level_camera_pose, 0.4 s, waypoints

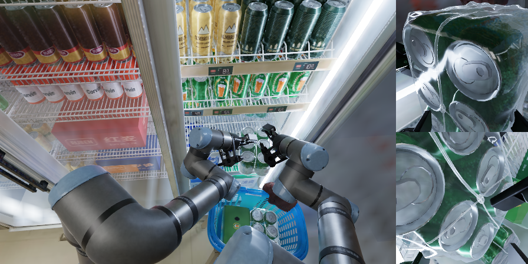R 306 738 519, -11 69 71, -52 -65 55, 88. L 221 761 500, 71 63 32, -68 72 10, 88. Camera 890, 0 80 60, 100 0 0
R577685380489569571448435555088 L555690375571563532432572510088

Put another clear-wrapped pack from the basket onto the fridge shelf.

R574685383488562577446431548088 L556689379572560534434575509087
